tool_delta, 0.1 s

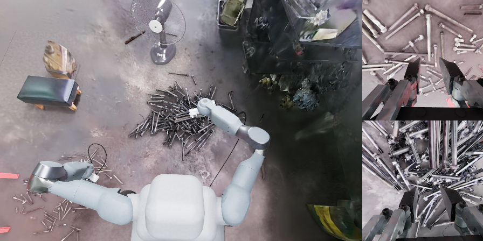R 127 1309 537, -1 98 21, -23 -21 95, 35. L -698 1427 100, -41 91 -10, -38 -27 -89, 27. Camera 1564, -1 93 36, 100 1 0

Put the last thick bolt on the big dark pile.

done
